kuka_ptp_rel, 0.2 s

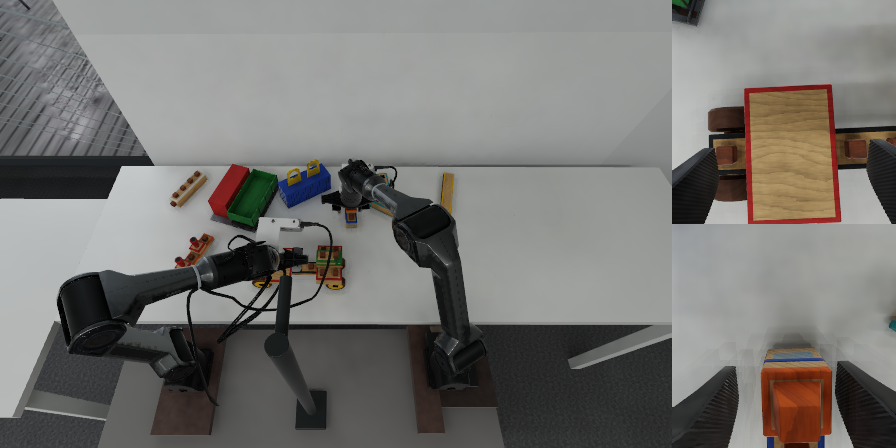R joints 30 126 -96 -9 51 31, 433 -82 38, 26 1 -97, 5 -100 1, 55. L joints -56 79 -48 29 49 -74, 223 103 116, 47 -2 -88, -3 -100 0, 83. Camera -175 -37 889, 54 0 -84, 0 -100 0

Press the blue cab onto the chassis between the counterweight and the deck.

R: PTP_REL {A1 -0.03, A2 -0.05, A3 0.26, A4 -0.02, A5 -0.27, A6 0.00}
R: GRIP(55.7)
L: GRIP(83.1)
